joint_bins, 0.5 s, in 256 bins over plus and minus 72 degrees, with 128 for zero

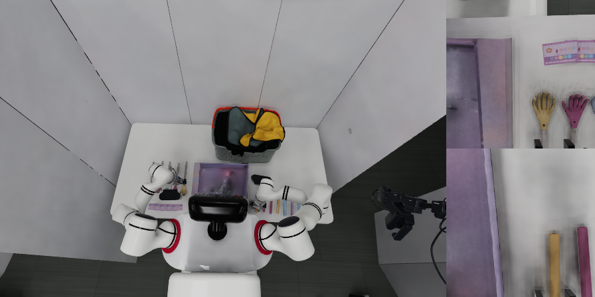R joints 35 88 -146 -105 -131 -77 260, 206 -195 19, 0 0 -100, -14 -99 0, 30. L joints -19 -105 100 107 146 98 -32, 309 214 82, 20 -10 -97, 1 99 -10, 29. Camera -104 -16 1292, 46 1 -89, 2 -100 0

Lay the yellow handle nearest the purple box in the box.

127 129 127 130 127 129 127 118 128 128 128 128 128 128 128 119
